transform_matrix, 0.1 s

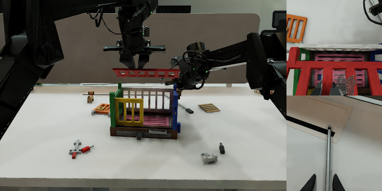R 681 -122 63, 75 30 -59, 38 -93 1, 21. L 470 33 186, 51 -6 -86, -11 -99 1, 12. Camera -228 17 343, 95 0 -32, 0 -100 0
right matrix: 0.544 0.378 0.749 0.681 0.228 -0.926 0.302 -0.122 0.808 0.006 -0.589 0.063; gripper: 0.021
left matrix: 0.854 -0.109 0.509 0.470 -0.090 -0.994 -0.062 0.033 0.512 0.007 -0.859 0.186; gripper: 0.012

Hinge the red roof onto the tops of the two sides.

right matrix: 0.543 0.378 0.750 0.681 0.227 -0.926 0.302 -0.122 0.808 0.006 -0.589 0.063; gripper: 0.022
left matrix: 0.859 -0.116 0.499 0.469 -0.101 -0.993 -0.057 0.034 0.502 -0.002 -0.865 0.184; gripper: 0.000
